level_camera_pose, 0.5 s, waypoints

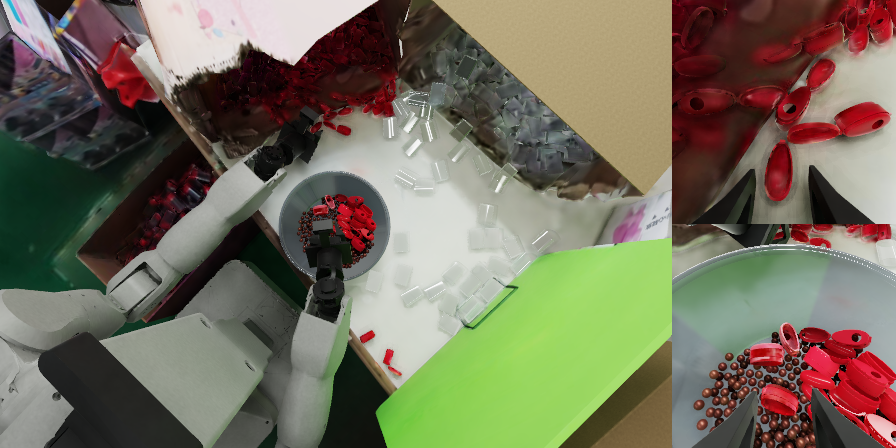R -28 1126 108, -4 66 75, 99 -7 12, 36. L -69 1203 382, 46 66 60, 80 -1 -60, 36. Camera 1225, -1 99 11, 100 1 0
R493782277496566575599493512036 L483801346546566560580499440036

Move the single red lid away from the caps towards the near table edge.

R493772266510555583599486497037 L483803347545566560580500440037
